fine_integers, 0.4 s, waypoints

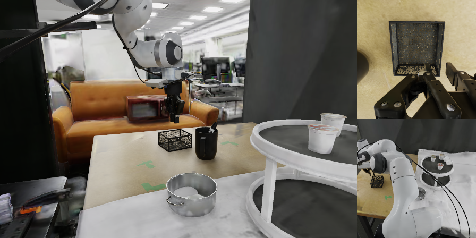R 570 506 105, 3 -2 -100, -24 97 -3, 30. Camera 320 -398 331, 28 93 -23, 96 -28 0
57008,50568,10491,-3709,30937,-406,3031

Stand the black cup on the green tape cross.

63139,35626,14747,-3780,31214,35,3009
